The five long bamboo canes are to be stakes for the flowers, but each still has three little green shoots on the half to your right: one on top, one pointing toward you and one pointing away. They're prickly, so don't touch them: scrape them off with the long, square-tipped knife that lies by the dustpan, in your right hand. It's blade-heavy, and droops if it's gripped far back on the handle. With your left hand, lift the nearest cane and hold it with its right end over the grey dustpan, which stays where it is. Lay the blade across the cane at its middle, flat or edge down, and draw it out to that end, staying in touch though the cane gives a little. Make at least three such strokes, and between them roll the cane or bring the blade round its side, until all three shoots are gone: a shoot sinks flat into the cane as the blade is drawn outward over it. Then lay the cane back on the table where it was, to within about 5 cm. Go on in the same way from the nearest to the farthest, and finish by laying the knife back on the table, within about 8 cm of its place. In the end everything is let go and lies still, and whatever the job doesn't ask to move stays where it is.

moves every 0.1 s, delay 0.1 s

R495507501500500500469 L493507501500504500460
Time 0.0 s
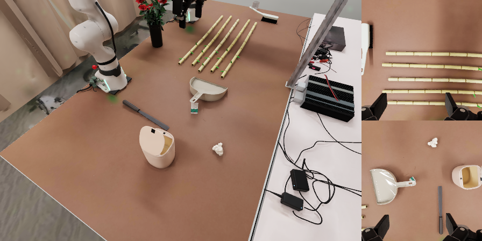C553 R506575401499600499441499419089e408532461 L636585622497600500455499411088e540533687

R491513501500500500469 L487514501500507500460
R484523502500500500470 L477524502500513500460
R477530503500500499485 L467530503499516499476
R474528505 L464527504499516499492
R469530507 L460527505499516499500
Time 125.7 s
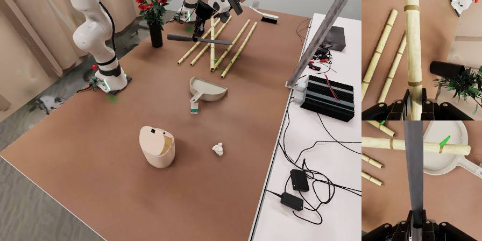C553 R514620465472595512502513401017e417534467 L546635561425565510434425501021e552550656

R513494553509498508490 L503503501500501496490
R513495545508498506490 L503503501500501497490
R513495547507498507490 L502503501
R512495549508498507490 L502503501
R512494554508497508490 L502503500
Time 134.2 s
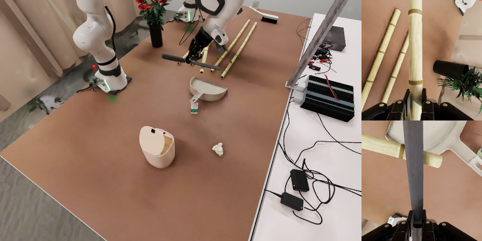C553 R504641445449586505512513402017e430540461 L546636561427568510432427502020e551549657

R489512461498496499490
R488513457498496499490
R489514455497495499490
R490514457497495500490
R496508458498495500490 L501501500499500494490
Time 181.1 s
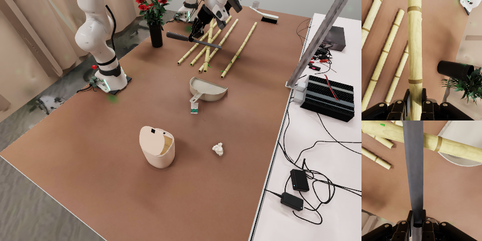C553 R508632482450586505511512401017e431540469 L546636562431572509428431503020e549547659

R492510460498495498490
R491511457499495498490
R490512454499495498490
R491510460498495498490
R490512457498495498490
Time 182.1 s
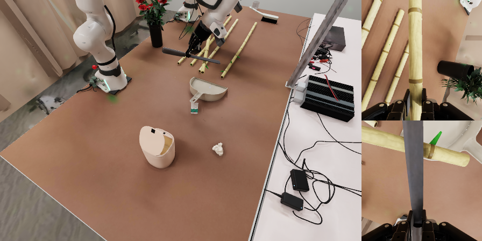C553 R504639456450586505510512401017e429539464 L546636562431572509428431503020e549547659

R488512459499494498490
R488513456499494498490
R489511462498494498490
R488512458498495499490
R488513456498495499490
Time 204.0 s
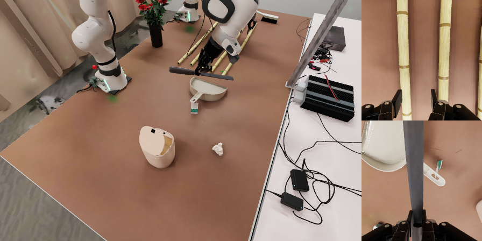C553 R515640422456590504510509401017e438546454 L619682594500600498413501548048e554545666

L508507490502498501500
L507505492502498501500
L507504492502498501500
L507503492502497501500
L507503491502497501500
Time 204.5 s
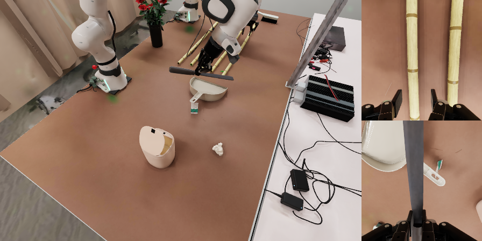C553 R515640422456590504510509401017e438546454 L622682591501600498412502548048e556548664

L505504493502498501500
L503504495502498501500
L502505497502498501500
L501504498502498501500
L500504499502498501500
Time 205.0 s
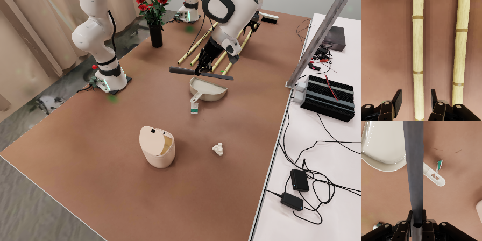C553 R515640422456590504510509401017e438546454 L623683589501600499412502548048e557549663

L500503499502498502500
L500503499
L501502499
L500502499
hold
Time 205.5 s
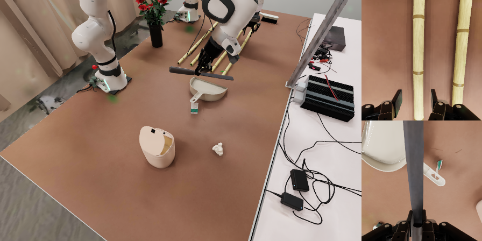C553 R515640422456590504510509401017e438546454 L624683589500600501411500546048e558550662

hold
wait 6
L499507500
L499515500
L499524500
L499532500
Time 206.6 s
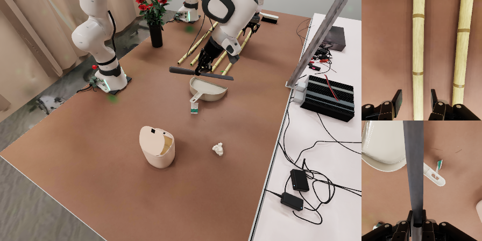C553 R515640422456590504510509401017e438546454 L623686589499600501411498546048e558551661

L501530498
L502526497
L503520497
L504516497
L504510496
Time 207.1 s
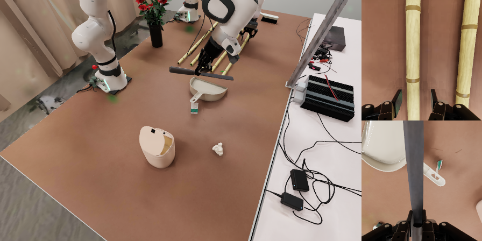C553 R515640422456590504510509401017e438546454 L622694590498600502411497546048e561554658

L504507496
L505504497
L505503497
L504503497
L504503497
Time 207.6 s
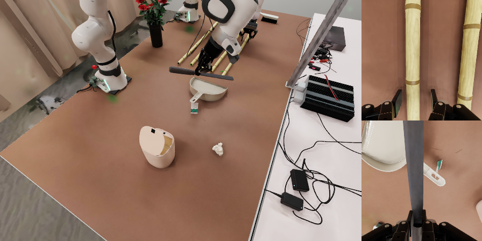C553 R515640422456590504510509401017e438546454 L622695590498600501411498546048e561555658

L503504498499500498460
L502503499499500499460
L501502500499500499460
L500501501500500500469
L500500501500500500480
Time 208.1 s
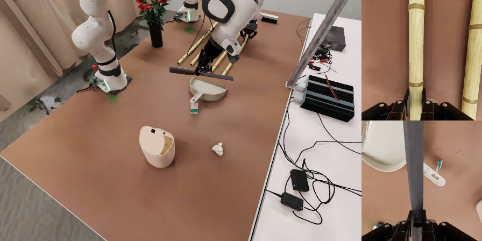C553 R515640422456590504510509401017e438546454 L623696589500600500411500546020e562556657

L500500501500500500480
L500500501500500500480
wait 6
L499485501
L499470501
L494456499500499501490
L488444497
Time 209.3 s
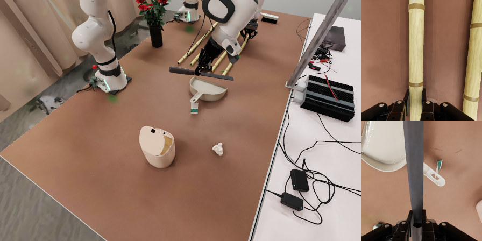C553 R515640422456590504510509401017e438546454 L624693589501600500411501546020e561554659

L483438497502498503490
L483450498502499503490
L476457496502498504490
L469463493503496505490
L461464490503495506490
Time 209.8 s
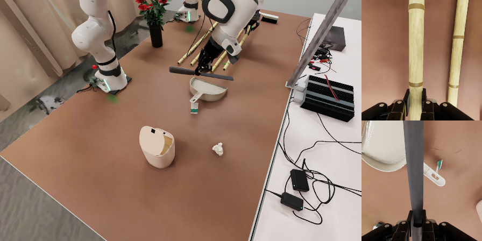C553 R515640422456590504510509401017e438546454 L621678588499600502410498544020e556548663

L466470490502496506490
R501498508 L462471487502496506490
R501497516500501499490 L457472485503495508490
R502496522 L451472482503494509490
R501496521 L458476483502495508490
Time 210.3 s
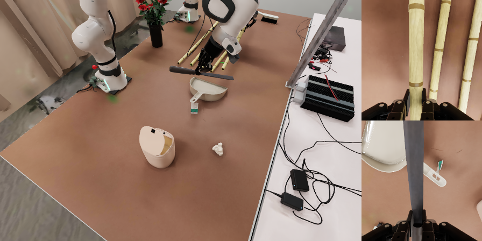C553 R516640424456590503510508401017e438546455 L608670584493600507408491538020e552545664

R499493530502502498490 L457475482502495508490
R498490539502502498490 L455474483502494509490
R497488547502503498490 L450472482503493510490
R494488540502502498490 L458474484502495508490
R492488542502502498490 L456474483502495508490
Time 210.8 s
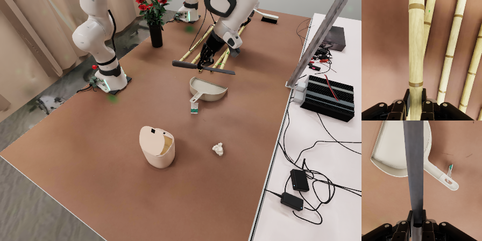C553 R519638436457590504508509401017e437545458 L596665579486598511406483531020e549544663

R491488544502502498490 L453473482502494509490
R492488548502503498490 L448471481502494510490
R492490540502502498490 L456474484501495509490
R493490541502502498490 L455473484502495509490
R493490543502503498490 L453472484502494510490
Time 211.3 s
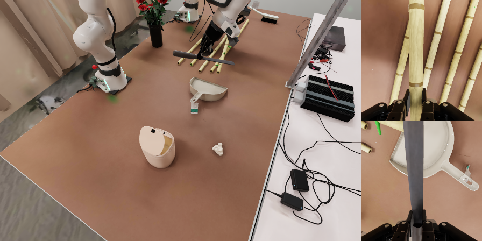C553 R519635450458591506506509401017e435543462 L583660575479597513406476523020e546544662

R494489548502503498490 L448470482503494511490
R493490539502502498490 L456474483502496509490
R493490541502502498490 L455474483502496511490
R493490542502503498490 L454474482503495514490
R494490547502503497490 L450473481503494516490
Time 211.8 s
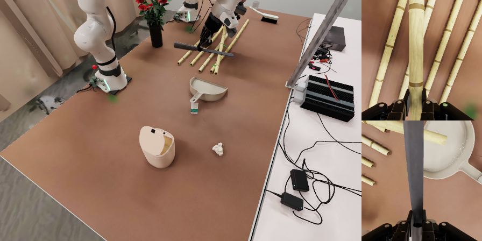C553 R520633465459591508504510401017e433542465 L570653571470594515407467515020e545544661

R494491538502503497490 L459477481502495514490
R493492540501503497490 L463481481502496515490
R493493542501503496490 L465483482503496517490
R493493547501503496490 L464483482503496519490
R493494539501503497490 L470485483502497516490
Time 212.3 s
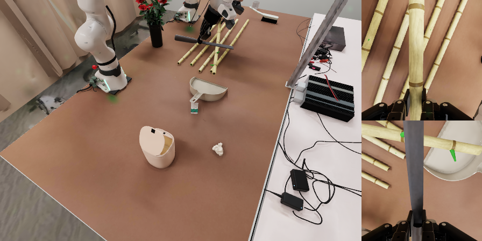C553 R521631481463592509501510401017e431540468 L560649568456588517411454506020e546546659

R492494540501503496490 L474485483501498517490
R493496541502504495490 L476485485501498519490
R493496546502504494490 L477484486501497521490
R492496537501503495490 L481485487500498518490
R491497538500503494490 L483485487500498518490
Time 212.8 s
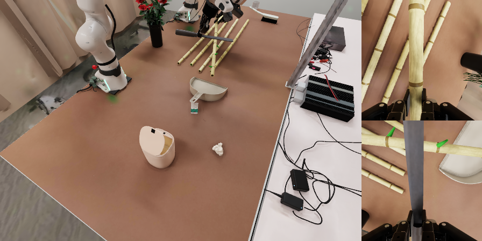C553 R521631496468594510499510401017e429539472 L555648566442579518420441500020e550550655

R492498540500504493490 L482484487500499519490
R492500545501505493490 L481483486500499521490
R491499537501504494490 L483484486499499518490
R490500537500504494490 L484484486499499519490
R491501539500504492490 L483483487499499520490
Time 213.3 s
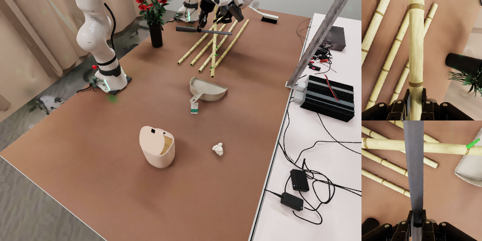C553 R522632511475596510496509401017e426538475 L553647566429568519430429495020e556555652

R492502543500505491490 L482482487499499521490
R491501535500504493490 L484483487498499518490
R490501536500504493490 L485483486498499518490
R492501537500504492490 L485481487498498519490
R494502541500505491490 L484480487499498520490
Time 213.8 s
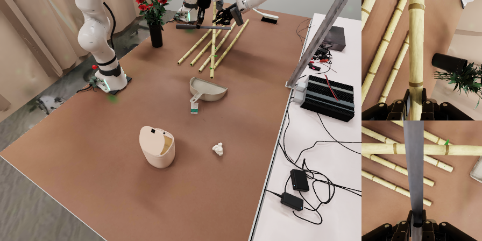C553 R522634527485598511492509401017e424537478 L550646565419555518443418491020e561561650

R493501532499504492490 L486481487498499518490
R493503529499503493490 L487482487498499515490
R495505524498502493490 L488482487498499513490
R497506521498502494490 L488481488498499512490
R498506519497502494490 L489480489497500511490
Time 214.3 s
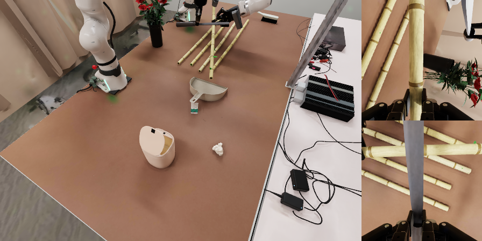C553 R521637541492599512488511401017e423537481 L549646564412545517453412489020e564566649

R499505516498501495490 L489480489497500510490
R500504510498501496490 L490481489497500509490
R501506507498500497490 L490481489497500508490
R503507504 L490482490497500508490
R503508505 L492486492497500506490
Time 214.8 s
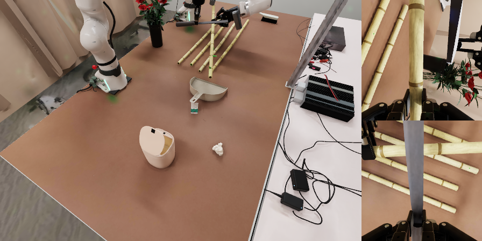C553 R520638546496599511487510401017e423537482 L547643563410540517458410489020e565567648

R503508506 L495492495498500504490
R503508507 L498496497
R504507507
R504505506
R504502504
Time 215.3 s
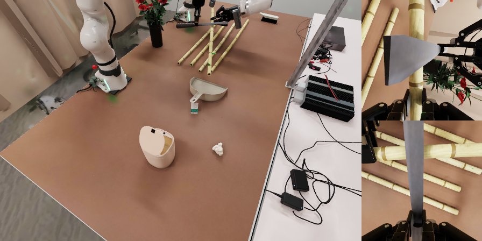C553 R521641547496599510487510401017e425538483 L546641561408537516461408491020e565568648

R504500503
R504498502
R504498502
R503498502
R503498501
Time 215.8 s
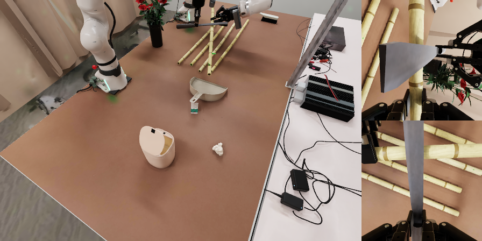C553 R521642548497600509487509401017e425538483 L546641561408537516462408491020e565568647

R502499500
R502500499
hold
hold
hold
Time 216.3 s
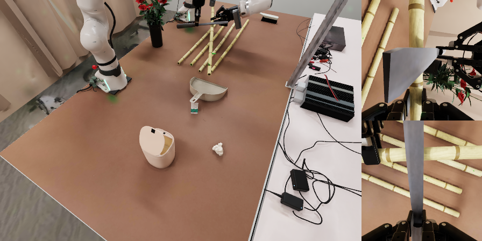C553 R522642548497600509487509401017e425538483 L546641561408537516462408491020e565568647

hold
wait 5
R500505495
R501510492500499500490
R499512478
R497513466499499500490
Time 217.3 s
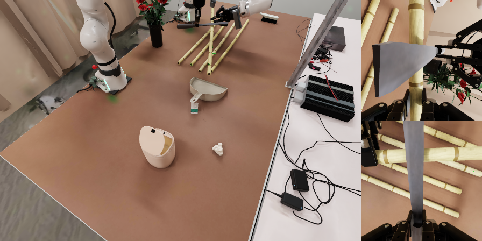C553 R522643547497600509487509401017e426538482 L546641561408537516462408491020e565568647

R494512454498498500490
R490511447497499500490
R487509453497499500490
R483508451496499500490
R481508451496499499490 L499499502
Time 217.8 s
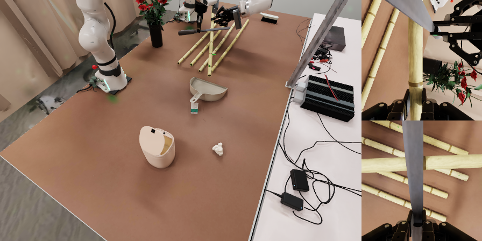C553 R524646533496600507486506401017e425538480 L546641561408537516461408491020e565568647

R482506458497499499490
R482506454496499499490
R483506451496498499490
R484505458497498499490
R484505455497498499490
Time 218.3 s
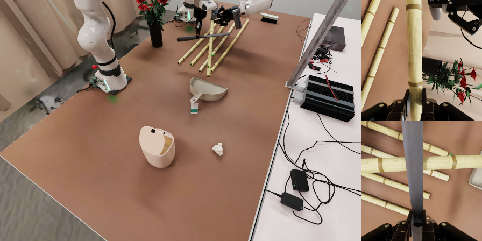C553 R521649519495600503486502401017e421536478 L546641562408537516462408491020e565568647

R483506452497499499490
R484504459
R483505456
R483505453
R483504460
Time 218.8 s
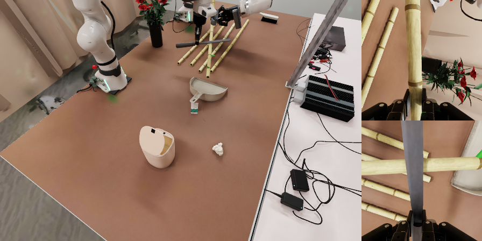C553 R520651505495600501485500401017e419535475 L546641562408537516462408491021e565568648

R483505456
R483505455
R483504462
R483504460
R482505458
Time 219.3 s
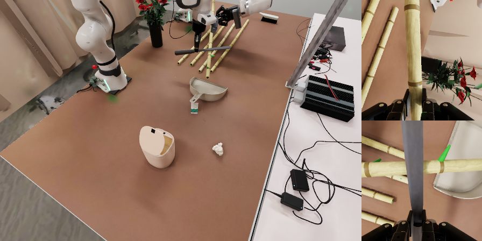C553 R518654490495600500485499401017e417534473 L546641562408537516461408491021e565568648

R483503464
R483504461
R483505458
R484504465
R483506462
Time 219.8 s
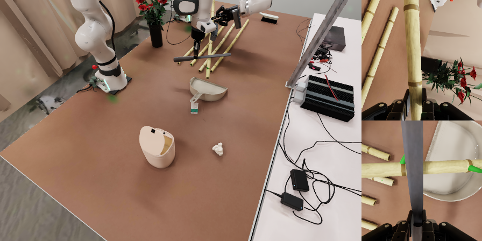C553 R517657476495600500485500401017e416533471 L546641562408537516461408491021e565568648

R483506459
R484505466
R483507462
R484509460
R485508467
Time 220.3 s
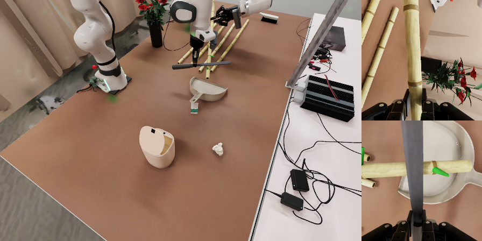C553 R515660464495600501485500401017e416533469 L546641562408537516461408491021e565568648

R485510464
R486512461
R488512467
R488514464
R489516461
